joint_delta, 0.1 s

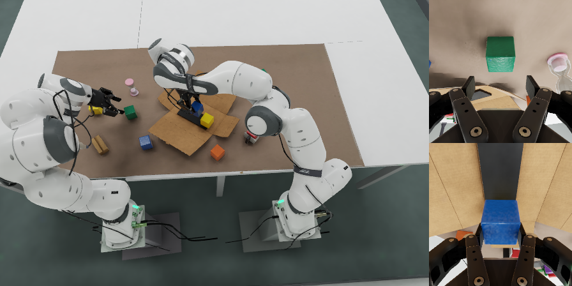R joints 29 49 30 -55 -24 70 0, 436 41 110, -27 -38 -88, 82 -57 0, 49. L joints -4 -9 14 -144 -47 127 -62, 466 401 96, 19 -59 -79, 95 30 0, 74. Camera -234 -6 1111, 43 -3 -90, -5 -100 1

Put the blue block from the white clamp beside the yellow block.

R482490500430504557512460 L477548497495447539546499
